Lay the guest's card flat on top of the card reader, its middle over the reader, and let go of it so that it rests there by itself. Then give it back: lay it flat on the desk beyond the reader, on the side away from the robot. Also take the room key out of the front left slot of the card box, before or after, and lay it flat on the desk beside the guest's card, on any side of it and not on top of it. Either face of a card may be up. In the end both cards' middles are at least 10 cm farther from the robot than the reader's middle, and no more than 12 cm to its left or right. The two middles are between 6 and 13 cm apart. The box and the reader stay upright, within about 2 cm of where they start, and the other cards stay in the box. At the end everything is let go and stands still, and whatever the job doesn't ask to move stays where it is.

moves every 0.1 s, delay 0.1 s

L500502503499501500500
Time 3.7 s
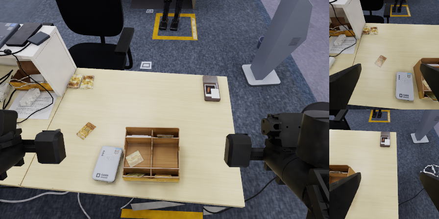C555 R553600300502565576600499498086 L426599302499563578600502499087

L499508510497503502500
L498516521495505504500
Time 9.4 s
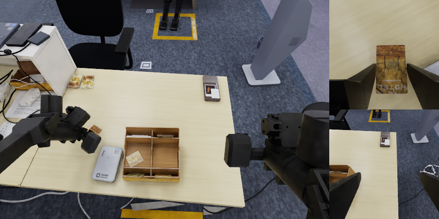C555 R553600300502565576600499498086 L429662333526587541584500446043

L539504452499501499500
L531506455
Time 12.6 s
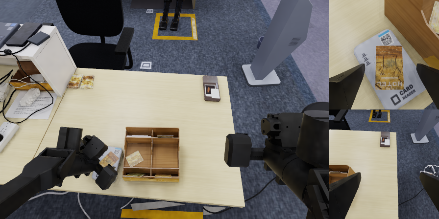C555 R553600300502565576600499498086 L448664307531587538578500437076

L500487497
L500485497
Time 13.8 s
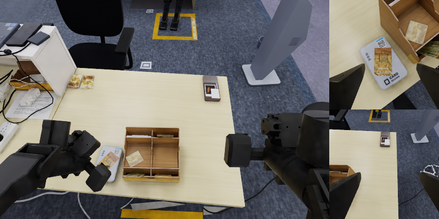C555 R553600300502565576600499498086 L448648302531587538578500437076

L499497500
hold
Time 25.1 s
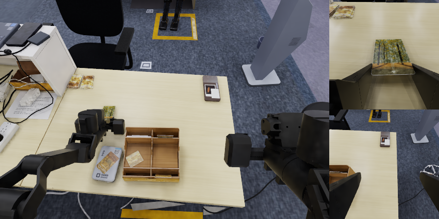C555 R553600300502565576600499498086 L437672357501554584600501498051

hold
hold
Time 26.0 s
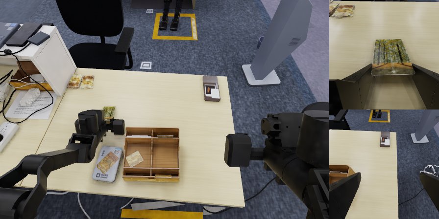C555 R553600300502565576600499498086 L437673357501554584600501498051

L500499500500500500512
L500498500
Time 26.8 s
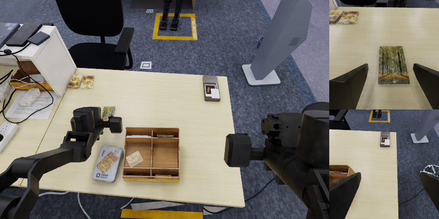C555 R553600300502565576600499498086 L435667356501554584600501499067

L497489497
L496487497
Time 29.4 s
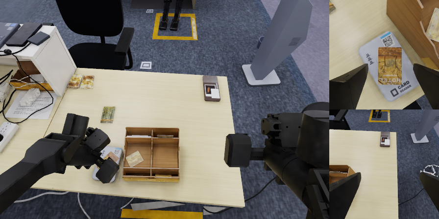C555 R553600300502565576600499498086 L448660308522593529579500438067

L500500499
hold
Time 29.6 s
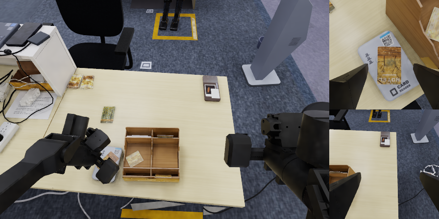C555 R553600300502565576600499498086 L448660308522593528579500438067

hold
L500505500501501499494
L499510500503500498494
L500512499503500498500
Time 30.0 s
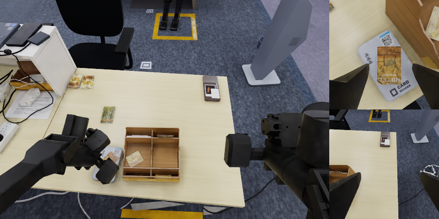C555 R553600300502565576600499498086 L448661308523593529578500438060

L500510499502500498500
L501506499
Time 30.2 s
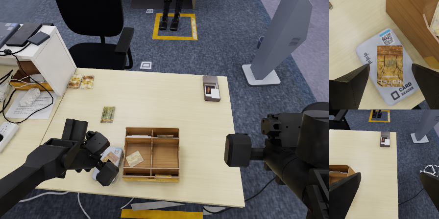C555 R553600300502565576600499498086 L448664307524592531578500438061

L500506500501500499500
L500508500
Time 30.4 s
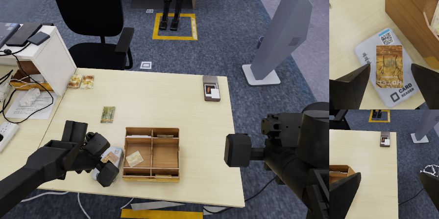C555 R553600300502565576600499498086 L448664307525591532578500438060

L500508500501500499500
L500507500
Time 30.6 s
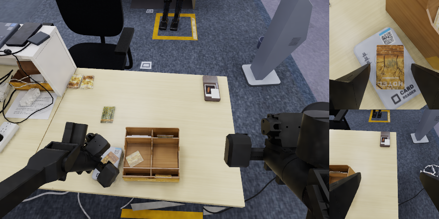C555 R553600300502565576600499498086 L448666307526591533578500438060

L500505499
L500504500
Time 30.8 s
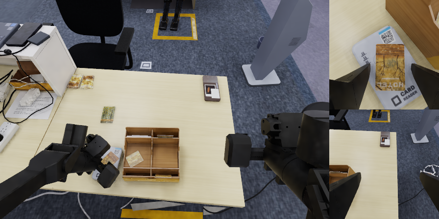C555 R553600300502565576600499498086 L448667307526591533579500438060

L500505500
L500504500
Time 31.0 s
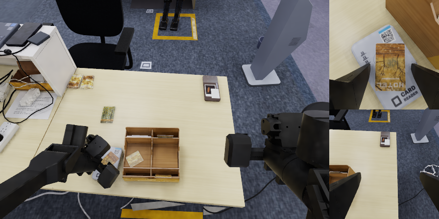C555 R553600300502565576600499498086 L448668307526591533579500438060

L500502500500501500492
L499501500500500500492
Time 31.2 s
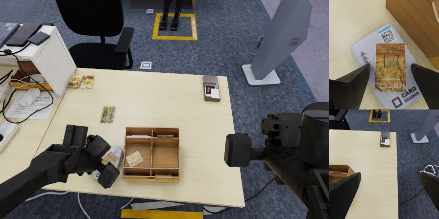C555 R553600300502565576600499498086 L448668308527590533579500438060

L500502499500500500485
L501502499500500500489
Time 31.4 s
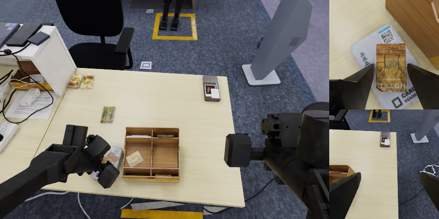C555 R553600300502565576600499498086 L448668308527590534578500438047

L500502499500500500492
L500501499499500500494
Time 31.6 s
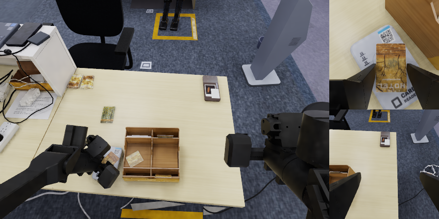C555 R553600300502565576600499498086 L448668308527590534578500437044

L500502499500500500495
L499502500500500500495
L499498500499500500505
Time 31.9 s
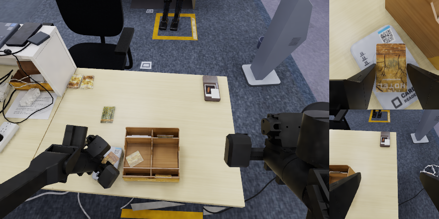C555 R553600300502565576600499498086 L448668308527590534578500438043

L500492502
L499489503
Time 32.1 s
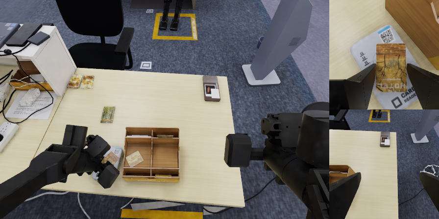C555 R553600300502565576600499498086 L448668307527590533578499438043

L500487504
L500490503
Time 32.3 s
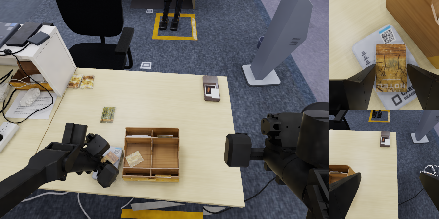C555 R553600300502565576600499498086 L447666308526591532578499438043

L501495502
L501497502
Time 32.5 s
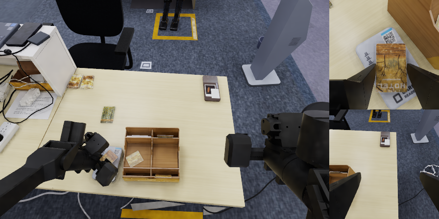C555 R553600300502565576600499498086 L447665308526591532579499438043

L500498501
L501498501
L501498501
L501498501
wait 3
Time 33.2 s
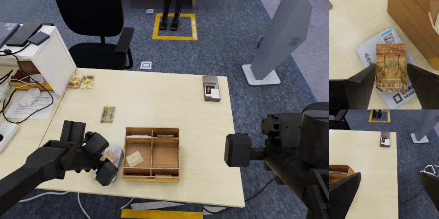C555 R553600300502565576600499498086 L447665308527591533578499438043

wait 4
L498501506500496500500
L496501511500492500500
L495501513500491500500
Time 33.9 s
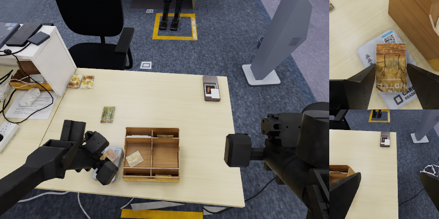C555 R553600300502565576600499498086 L447665310526590534580500440043

L495501514500491500500
L495501514500491500500
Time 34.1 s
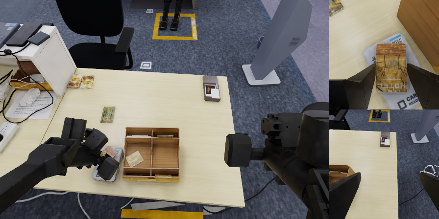C555 R553600300502565576600499498086 L446665312524590535583500444043

L495501515500490500500
L495501515500490500500
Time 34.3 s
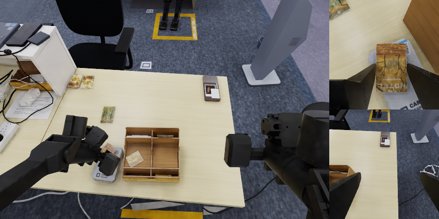C555 R553600300502565576600499498086 L445665315521590537587500450043

L496501510500493500500
L497501509500494500500
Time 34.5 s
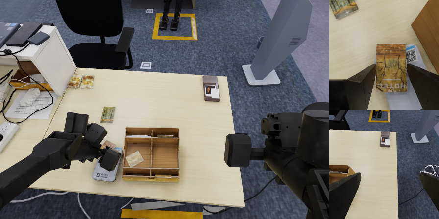C555 R553600300502565576600499498086 L444665318519590539590500456043

L496501511500492500500
L495501514500491500500
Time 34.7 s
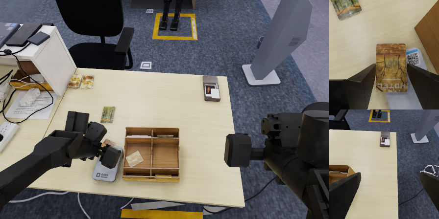C555 R553600300502565576600499498086 L444665320517590539592500460043

L494501515500490500500
L497502509500494500500
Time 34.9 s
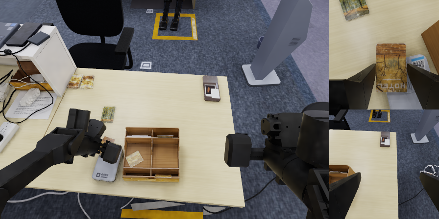C555 R553600300502565576600499498086 L443665323515590541594500466043

L497501509500493500500
L496501512500492500500
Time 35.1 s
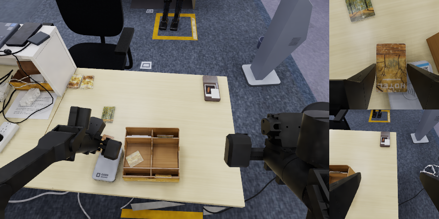C555 R553600300502565576600499498086 L442666325513590541596500470043

L495500515500490500500
L495501514500490500500
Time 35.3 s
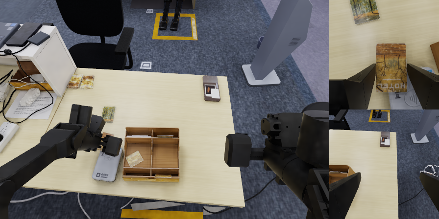C555 R553600300502565576600499498086 L442666327511590542597500475043

L496501510500494500500
L497502509500494500500
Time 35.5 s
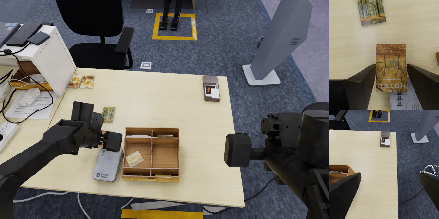C555 R553600300502565576600499498086 L441666330508590543598500481043

L496503510499493500500
L496503511500493500500
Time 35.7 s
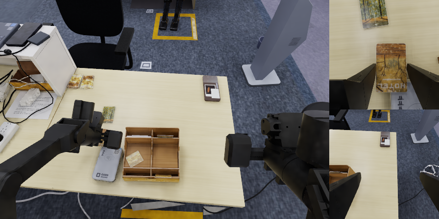C555 R553600300502565576600499498086 L440666332506590543599500486043

L497504510500494500500
L497504509500495500500
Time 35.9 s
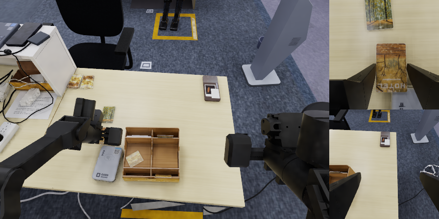C555 R553600300502565576600499498086 L439667334504590543600500491043

L497502508500495500500
L498502506500496499500
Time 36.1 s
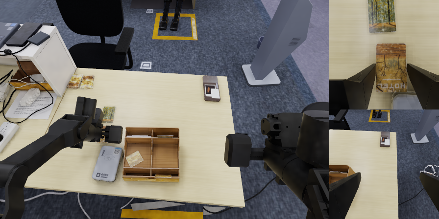C555 R553600300502565576600499498086 L439667336502590543600501494043

L498503505
L499505504
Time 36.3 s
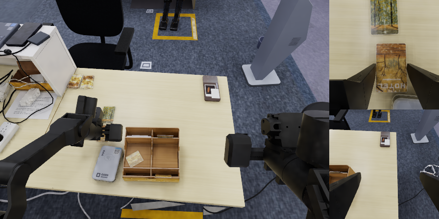C555 R553600300502565576600499498086 L438668337501590543600500497043

L499506503
L499506503
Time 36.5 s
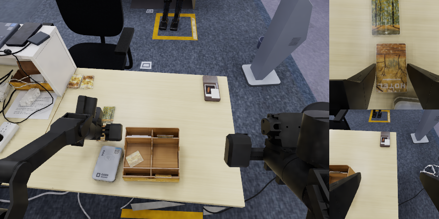C555 R553600300502565576600499498086 L438668337501590543600500497043

L498505503
L499504503
